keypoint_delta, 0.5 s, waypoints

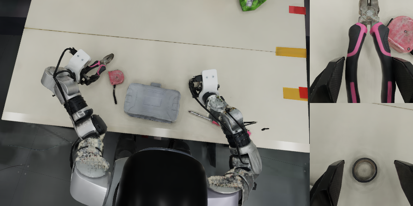R 165 694 232, -14 64 76, 99 2 16, 60. L -227 693 267, 37 81 45, 76 2 -65, 54. Camera 755, 1 98 21, 100 -1 0

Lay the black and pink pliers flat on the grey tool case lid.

R493506503496498500505496503 L560464487504502439564505455
